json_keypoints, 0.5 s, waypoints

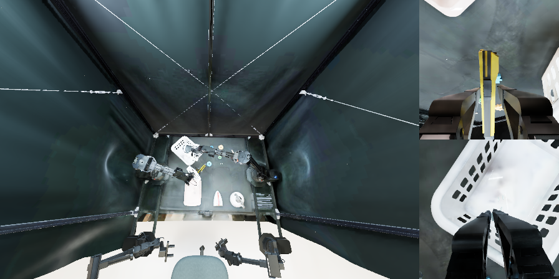R 153 156 138, 6 55 -84, 99 -10 0, 1. L 18 73 107, 41 -40 -82, 70 71 0, 20. Camera -241 1 1259, 45 -1 -89, 1 -100 2
{"right": {"points": [146.3, 90.1, 238.2, 142.4, 156.8, 138.0, 163.8, 154.6, 138.0]}, "left": {"points": [-30.9, 121.5, 205.5, 32.0, 87.5, 107.1, 3.9, 58.9, 107.2]}}

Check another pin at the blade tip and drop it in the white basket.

{"right": {"points": [163.3, 113.0, 220.3, 154.8, 183.3, 121.7, 190.7, 178.3, 121.7]}, "left": {"points": [-30.8, 121.5, 205.5, 25.0, 80.3, 107.1, 11.0, 66.1, 107.1]}}
